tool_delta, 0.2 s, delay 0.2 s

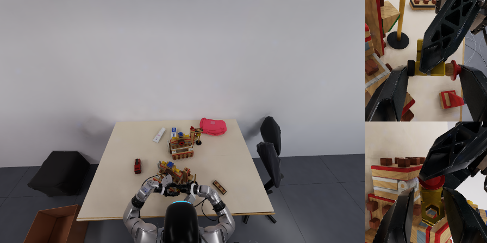R -18 885 307, -89 42 20, -38 -90 19, 29. L -26 884 299, 88 48 8, 24 -29 -93, 49. Camera 1004, 0 72 70, 100 -1 0

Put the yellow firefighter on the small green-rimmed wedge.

R501502504501500499471 L500500500500500500459
